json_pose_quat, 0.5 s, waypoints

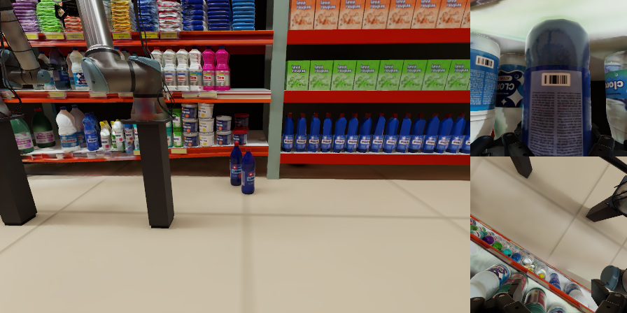R 397 160 912, -1 0 -100, -54 84 0, 88. L 607 445 724, 94 -29 -17, 30 95 0, 77. Camera -962 -732 644, 95 3 -30, 3 -100 0
{"right": {"position": [0.397, 0.160, 0.912], "rotation": [0.003, 0.284, -0.959, 0.001], "gripper": 0.088}, "left": {"position": [0.607, 0.445, 0.724], "rotation": [0.636, 0.114, 0.757, -0.098], "gripper": 0.077}}

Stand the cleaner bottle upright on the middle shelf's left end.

{"right": {"gripper": 0.087}, "left": {"position": [0.607, 0.446, 0.723], "rotation": [0.636, 0.113, 0.757, -0.098], "gripper": 0.088}}
